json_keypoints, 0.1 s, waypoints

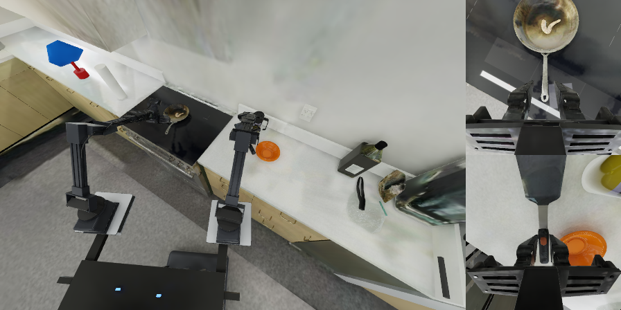R 523 -377 87, -1 0 -100, 42 -91 0, 24. L 611 213 122, 51 1 -86, 1 -100 0, 44. Camera -101 -314 938, 51 3 -86, 7 -100 0
{"right": {"points": [523.9, -376.8, 207.1, 513.5, -356.7, 87.2, 532.3, -397.0, 87.0]}, "left": {"points": [549.2, 211.8, 224.7, 611.1, 180.8, 121.6, 610.6, 244.5, 121.9]}}

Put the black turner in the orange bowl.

{"right": {"points": [523.2, -380.6, 210.5, 517.6, -369.9, 90.7, 526.0, -388.1, 90.3]}, "left": {"points": [548.3, 211.6, 224.5, 610.5, 180.5, 121.6, 610.1, 244.5, 121.9]}}
